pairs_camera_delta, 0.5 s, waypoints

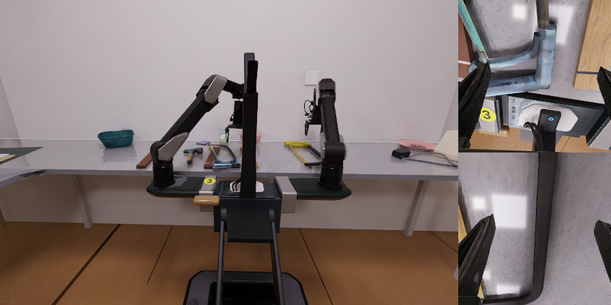R 501 -112 1254, 0 90 44, 100 0 0, 79. L 41 -63 1082, -6 96 27, 100 5 8, 88. Camera 389, 0 -95 -31

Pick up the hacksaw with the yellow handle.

R: position x=+6 y=+1 z=+2 rotation rx=-0.3 ry=+0.4 rz=+0.1 grip=+1 | L: position x=+3 y=+4 z=-1 rotation rx=-0.2 ry=+0.1 rz=+0.4
